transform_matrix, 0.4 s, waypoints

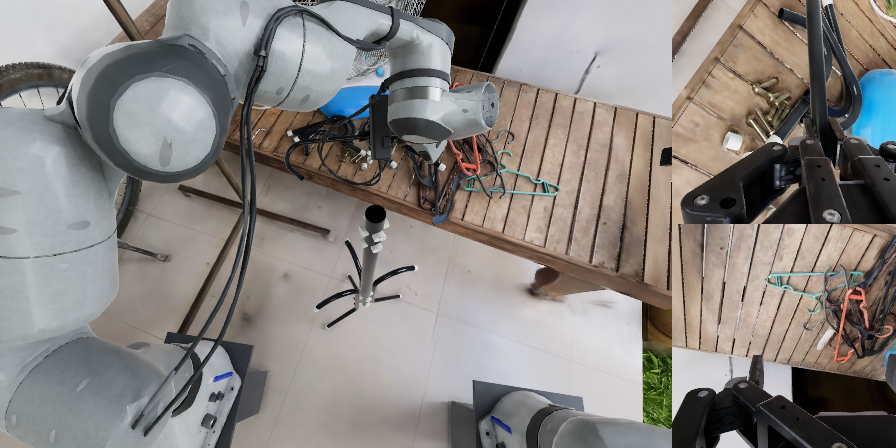R 350 -381 728, 47 -1 -88, 0 100 -1, 87. L 594 46 429, 35 62 -70, 83 15 54, 12. Camera 69 1 1067, 40 12 -91, 15 -99 -6
right matrix: -0.882 0.004 0.472 0.350 0.001 1.000 -0.007 -0.381 -0.472 -0.005 -0.882 0.728; gripper: 0.087
left matrix: -0.443 0.825 0.350 0.594 0.770 0.151 0.620 0.046 0.459 0.544 -0.703 0.429; gripper: 0.012

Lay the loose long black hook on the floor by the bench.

right matrix: -0.885 -0.011 0.466 0.355 -0.013 1.000 -0.001 -0.374 -0.465 -0.006 -0.885 0.721
left matrix: -0.494 0.840 0.223 0.497 0.779 0.314 0.542 0.131 0.386 0.442 -0.810 0.389; gripper: 0.000
